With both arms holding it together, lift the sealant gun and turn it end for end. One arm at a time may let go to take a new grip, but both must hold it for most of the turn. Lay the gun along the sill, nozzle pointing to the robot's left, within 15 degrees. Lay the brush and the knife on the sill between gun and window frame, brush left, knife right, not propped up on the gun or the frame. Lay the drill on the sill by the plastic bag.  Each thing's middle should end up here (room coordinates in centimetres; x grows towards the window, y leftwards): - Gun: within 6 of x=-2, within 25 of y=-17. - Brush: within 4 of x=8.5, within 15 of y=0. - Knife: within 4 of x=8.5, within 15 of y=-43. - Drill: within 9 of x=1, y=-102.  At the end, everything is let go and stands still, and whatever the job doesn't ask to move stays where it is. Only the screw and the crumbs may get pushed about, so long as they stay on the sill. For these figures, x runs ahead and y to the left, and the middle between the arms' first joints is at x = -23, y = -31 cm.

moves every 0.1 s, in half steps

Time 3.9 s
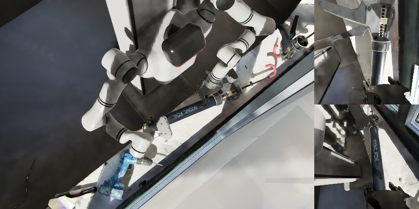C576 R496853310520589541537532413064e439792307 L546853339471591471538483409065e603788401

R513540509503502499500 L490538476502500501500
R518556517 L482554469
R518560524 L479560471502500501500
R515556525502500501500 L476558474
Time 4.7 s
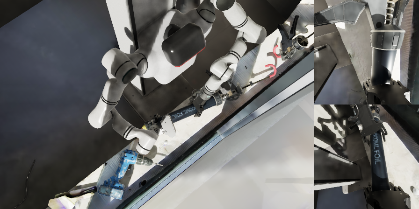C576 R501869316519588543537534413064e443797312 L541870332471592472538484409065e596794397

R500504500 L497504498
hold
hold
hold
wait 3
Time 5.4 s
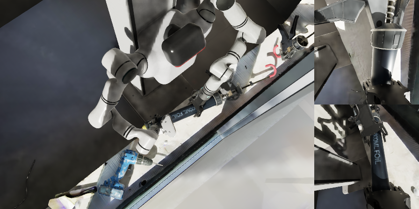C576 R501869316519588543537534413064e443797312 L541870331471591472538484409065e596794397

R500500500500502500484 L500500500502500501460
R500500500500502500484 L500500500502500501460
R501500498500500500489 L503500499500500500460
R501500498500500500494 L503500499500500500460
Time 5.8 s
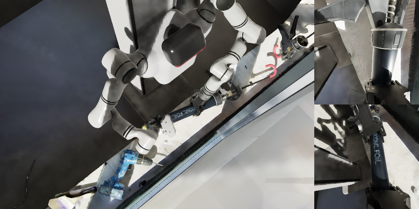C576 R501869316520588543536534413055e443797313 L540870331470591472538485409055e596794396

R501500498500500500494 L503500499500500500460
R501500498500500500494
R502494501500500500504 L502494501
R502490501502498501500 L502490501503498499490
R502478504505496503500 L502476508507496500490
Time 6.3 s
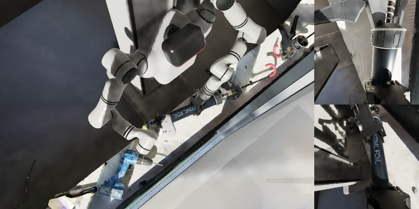C576 R501868317519588545536536414055e444797312 L541869333471592474539487409055e596793396

R501468506508494506500 L502464511511496502490
R501466520514490507500 L498458528513494506490
R503468531519488511500 L496460545518490510490
R502472550524484514500 L495466569523488513490
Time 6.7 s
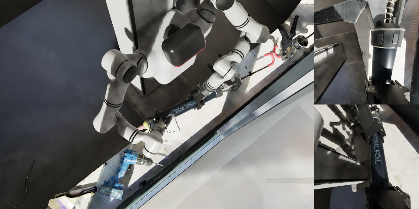C576 R502862322511582556539548422055e450796306 L541863341468593484545500411055e598791396

R506478562524482514500 L496472582524484514490
R508482573526482515500 L497480594525484517490
R513486577526482515500 L502482598525484517490
R524490582522484515500 L512488600520484516490
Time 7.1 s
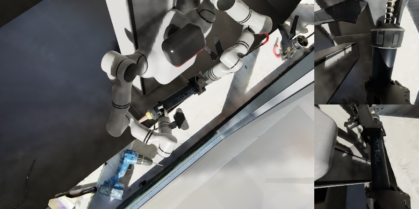C576 R504858337496571570541565436055e462797305 L541859360459591496553520418055e602790407

R531492583517484514500 L519492600518486517490
R543496582511488512500e570500504 L533500595513488513490
R550500580508488510500e572494505 L540502590509490511490
R563500571502490504500 L556504581503490507490
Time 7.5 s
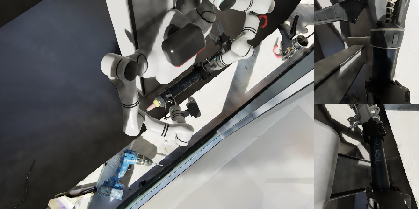C576 R514858353486565575539573444055e476798307 L548860378452588499556530423055e604784428

R571500570497492501500 L564502577498492503490
R576500566492494494500 L573500571494494498490
R578500563488494492500 L576498566492494494490
R580500557487494487500e560478507 L576494559491494489490
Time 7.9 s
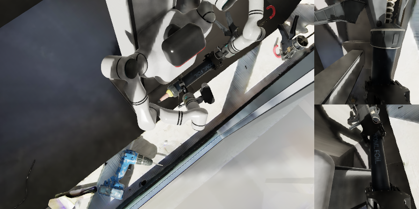C576 R530858365486570571543568441055e489797312 L564861391455589492559523423054e602773447

R577498554488494485500e555474504 L575490558492494487490
R567496543490496486500 L564488548491496489490
R560498540490496486500 L557488544492496487490
R544500535492496487500 L541488535494498491490
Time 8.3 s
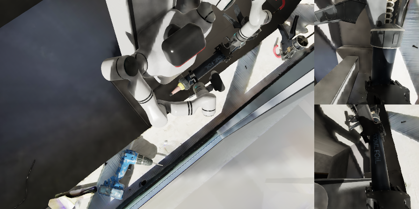C576 R543858374492575565550560437055e498793313 L577859400464592485562512422054e597763458

R536500529492498490500e527480496 L533490530496498492490
R522500517494498494500e521478487 L519492518
R514498507496498495500 L510494510498498499490
R507500500 L506496502
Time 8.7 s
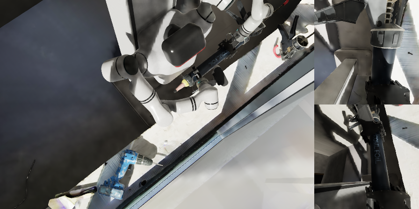C576 R547858377495577563552556436055e501791313 L581859403467593484563509422054e594759461

L500496500
L498496499
L498496499
L498496499
L498496499
L498496499
L498496499
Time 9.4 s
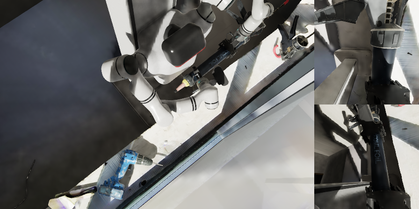C576 R548858377496577563553555436055e501791313 L582858404467593483563509423054e594758462

L497498498
hold
hold
R500500500500500500514
R500500500500500500510
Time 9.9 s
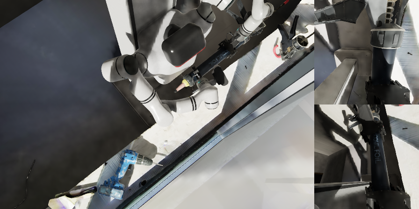C576 R547858377495578563553555436059e501791313 L582858404467593484563509423054e594758462

R500498500500500500508
R501498503
hold
R501498503
R502498504
R507494504 L504500505499500497490
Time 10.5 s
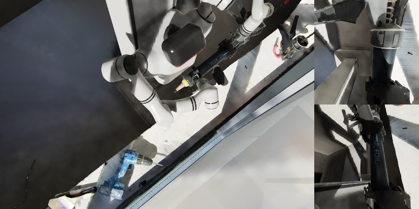C576 R547858377495578562554554436064e502790313 L581858403467593483563508422054e593758462

R512490508498500499500 L508500510
R522478517492500497500 L518502524496500495490
R531470521489498495500e539460492 L525504534493500493490
R540458530487498491500e552446494 L530506549492498490490
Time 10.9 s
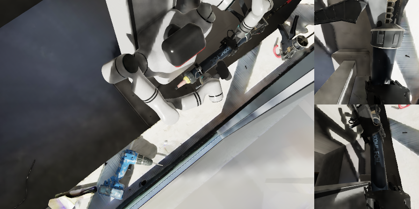C576 R552854380496582557554549432064e507785313 L585859408471593479561502421054e589755466

R545452530484498492500 L533504554491498489490
R544440542488498489500 L529506553485502483490
R542432552492498490500 L523506552481504478490
R535430555500498490500e543440512 L505506542480504477490
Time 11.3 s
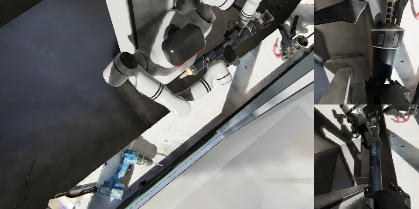C576 R560842387502586550557540429064e516776316 L590860417482593469555483418054e575751472

R531432555504498491500e534440506 L495506533478506475490
R533434544507500490500 L484502520476506474490
R533434544510502490500 L480498515478504475490
R535436541512502489500 L472494505479504474490
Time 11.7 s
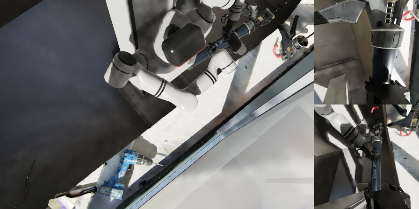C576 R567830396508584554560539430064e522767317 L587860421496589455542460418054e553752474

R536436539515502488500e514460497 L469490499479504471490
R542436534515504488500e512456493 L463486490479504471490
R547434527513506487500 L460482485479504471490
R551430525513508487500 L458474476478508468490
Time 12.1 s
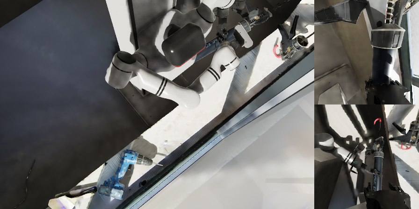C576 R574819402515578561562540433064e523761317 L581857419510582444526443422054e533755469

R551426525515508486500 L457468471476508467490
R556418521516510484500 L460456463473510462490
R558414518517510482500e504464491 L459448458471514461490
R561408513516512480476e502462487 L463440451468520462490
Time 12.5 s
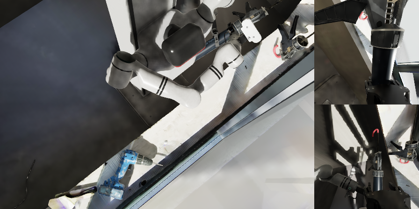C576 R586802406529568567562540433060e524755316 L571849412524565427494426433054e515761457

R563404507516512480476 L465436448468526462490
R558404503516510480484 L466436443470530463490
R553408500516510480500 L464436439470534463490
R543418500517510482500 L460442444474532468490
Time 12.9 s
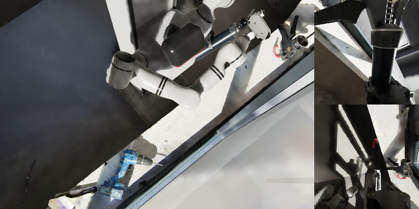C576 R597784406543556571563538432041e524751315 L564839402520545413460422451054e514766453

R533424505516508484500 L460448451476528472490
R524438507512504489500 L463458463480522479490
R517444507511504491500 L466464468484518484490
R510460507508502496500e499480494 L474472478488512489490
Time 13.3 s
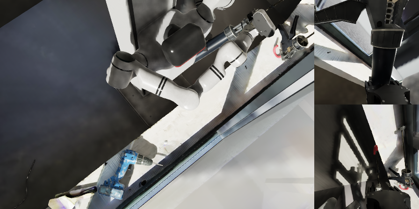C576 R602772407549547573564538433041e524750314 L558833397514534407443426465054e515769452

R506472506505500496500e499482494 L481476482490510493490
R504486501 L486482488492506497490
R502494501 L490484490494504498490e504494508
L491486492493502500490e503494507
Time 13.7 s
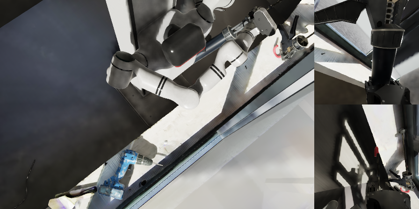C576 R603770408550545574564538433041e524748314 L556832395511532406441426468054e515769453

L496488495
L498488496
L497486493
L497486493
L497486493
L496488495
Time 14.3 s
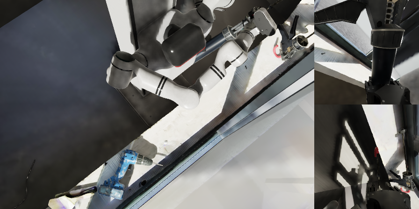C576 R602770408550545574564539434041e524748314 L556832395512531406441426468054e515769453

L496488495
L496490495
L494490494
L493490496
R502504504 L495490497
R503508507 L495490497
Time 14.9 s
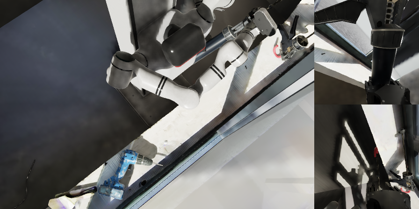C576 R603770408550545574564539434041e524748314 L556832395512531406441426468054e515769453

R508522517 L496490495
R515534525 L496490495
R522548539 L496490495
R529552551 L495490497
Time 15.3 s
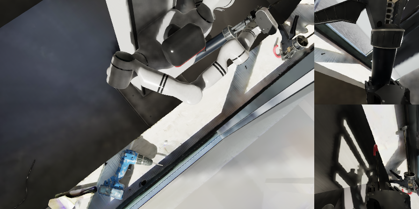C576 R607777413550545574564538433041e526751319 L556832395512531406441426468054e515769453

R521542548e515502546 L495490497
R513524538e510494536 L495492497
R510510521 L497494498
R505508513 L497494498
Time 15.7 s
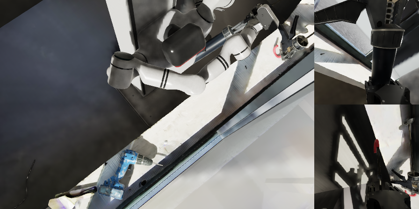C576 R610782419550545574564539433041e528751326 L556831395512530405441426469054e515769453

R502502508 L497494498
R499500504 L497494498
R498498503 L497494498
L498494496
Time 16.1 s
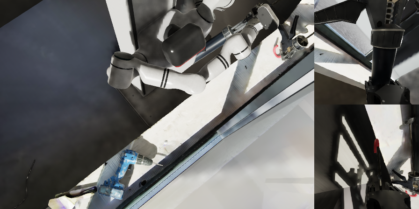C576 R611782420550545574564539433041e528751327 L556831395511530405441426469054e515769453

L498496499
hold
hold
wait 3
R500500500500500500460
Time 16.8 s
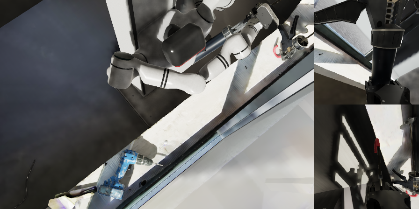C576 R610782420550545574564539434034e528751327 L556830395511529405440425470054e515769453

R500500500500500500460
R500500500500500500473
R500500500500500500493
R500500500500500500492
R500500500500500500492
R501498498 L504504501502500497490
R501498498498500499492 L508508503503502495490
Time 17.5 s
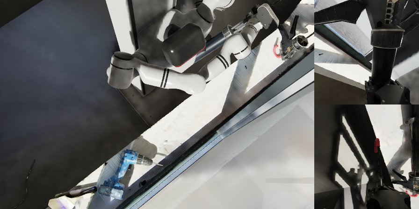C576 R610782420550545574564539434009e528751327 L556830395511530405440426470054e516769453

R502496494495500497492 L519520508507502490490
R502498489493500496492 L528532512508504484490
R501500484489500495492 L540546520513504477490
R502502479486500495492e500462490 L548552523517504475490
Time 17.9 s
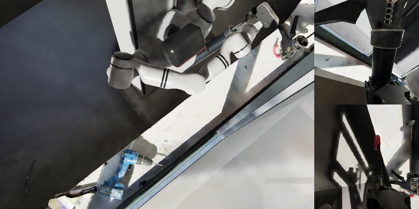C576 R610781418551547572565535432009e528749326 L562837398513534407431436467054e519772455

R505508472485504497492e499460487 L559564530521508473490
R507514464486508500492 L566570535525510471490
R510532456488514507492 L567578548530512474490
R513546453491518513492 L560580555532514478490
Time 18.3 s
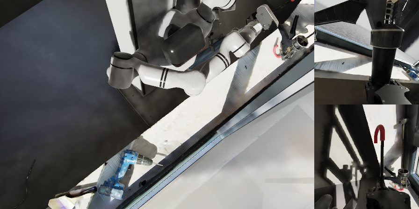C576 R611786412554555564558531425009e528743324 L573850406514547413418456463054e528777458

R511560455498524521492 L547578566534518485490
R510566453502530526492 L536572572536520490490
R502568458508532527492 L523562573535522495490
R496564463511530527492 L518552573534522496490
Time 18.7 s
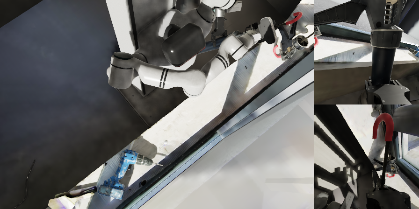C576 R612799403555563555535543416009e528743324 L578863419505565424411468467054e537777463

R492562468511530527492e498498496 L513544569530520499490
R489562473513530528492e500496500 L508540566529520500490
R486558478514530526492 L505532564528520502490
R484556477514530526492 L505528561527520504490
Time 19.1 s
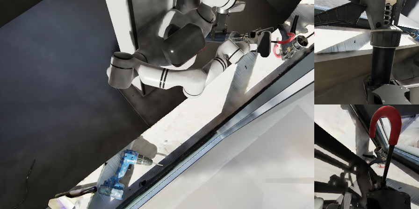C576 R609812398553569549506555417009e528743323 L578869430493577436408471475054e545775466

R480554479514530526492 L503524560527520504490e530496509
R479554481514532526492 L504522558525520502490e527496506
R477550484512530525492 L505516557524520504490
R475548483512530525492 L504512551523520506490
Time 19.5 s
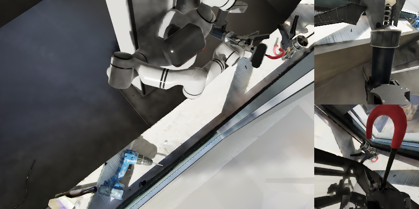C576 R605822395550574544476561425008e528744324 L577872440481584450406469484054e550773468

R473544482513532523493 L507508546522520503490
R473542479513532523493 L508504542522520503490
R471536475512530525492 L513500535521522505490
R472534474512532525492 L516496530519522503490
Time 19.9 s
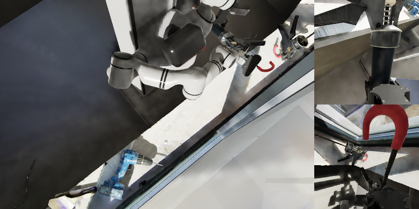C576 R599830391547579540449561439009e528744323 L576871446470588465406465494054e557770470

R469532471512534525492 L516494526519522503490
R465530469512534525492 L514492522518522505490
R464526468511534527492 L517490514517524504490
R461524469511534527492 L521488512518524502490
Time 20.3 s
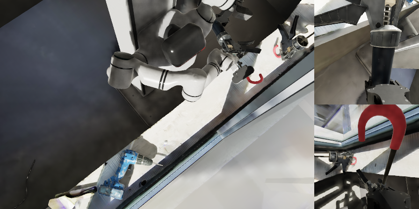C576 R592836386541584536426554459009e527743321 L576869448460589480408460504054e564768470

R456520468511532527492e489508471 L519486508516526501490
R454518469513532528492e487514465 L518484505515526503490
R452514468513534528492 L520484499513526502490
R451512469513534528492 L521484495513526502490
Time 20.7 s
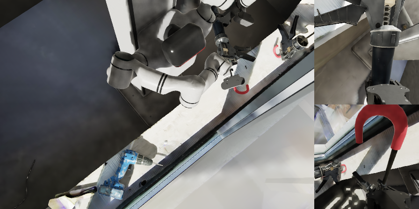C576 R582839380532588535410540482009e525744315 L577865447454589496412455515054e572767469

R449508468511534527492 L519484489512524501490
R446506466511534527492 L519482486510526500490
R444506462508534527492e478508458 L518482476510526500490
R443506456508534527492e474516453 L520482467510526500490
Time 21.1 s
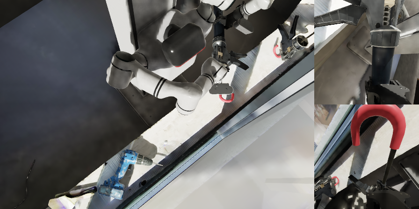C576 R571841374524591535403523507009e521743309 L578860443451587510417450526054e581768465

R441508448508534527492 L519484455509526497490
R440508442507534529492 L520484446509526497490
R436508437506534531492 L518486435508526496490
R431510434503536531492 L516488426507528493490
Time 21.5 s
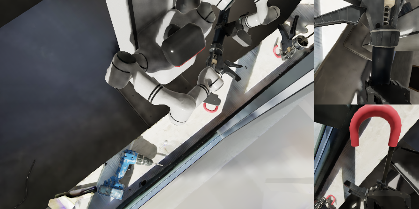C576 R559842364514593535405502530008e515744300 L578856432454585525423448536054e592773456

R423514431503536531492 L513490417505528489490
R419516431501534530492e447524447 L512492411502528487490
R413522432501534530492e439532447 L508498402500530486490
R408528433500532532492 L505500397500532483490
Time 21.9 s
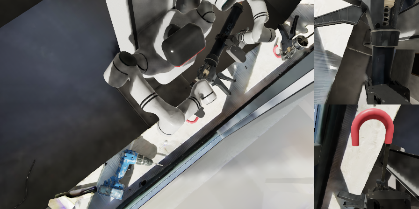C576 R544845352503593536416483551009e505747290 L578854416466587536428451549054e602780438

R403534437500532532492 L502506390495534479490e544520370
R402536441499532531492 L500510386491534477490e536508365
R411542442496530527492e435538468 L500514382488534475490
R417546444496528524492e433548471 L501516377485534475490
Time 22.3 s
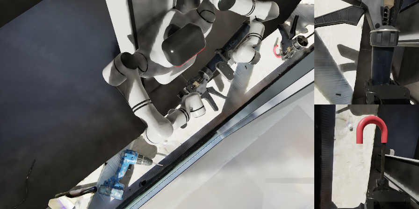C576 R527852342493593536433469567009e495751284 L577856395488592538434464566054e607784412

R439546440497522515492 L507518379482530476490
R459544431494518508492 L512518378481524475490e493482389
R481548432491514503492 L516526390481518478490e494476412
R488552439490512500492e459544496 L520534400482516483490
